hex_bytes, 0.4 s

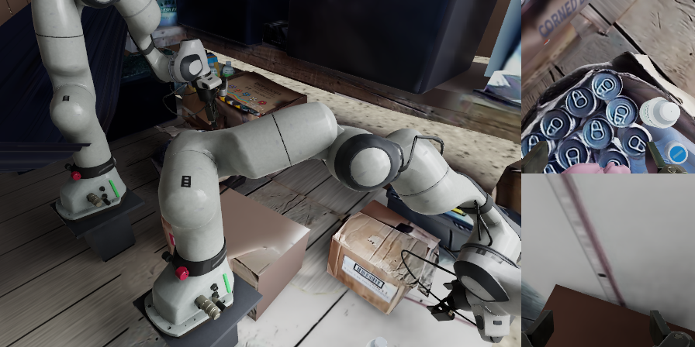R 520 835 584, -13 83 54, -72 30 -63, 88. L -195 596 1289, 20 98 6, 4 5 -100, 88. Camera 921, 0 56 83, 100 0 0

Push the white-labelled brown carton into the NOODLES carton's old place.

6EF87AA4A8115D780400080080080080080080000A
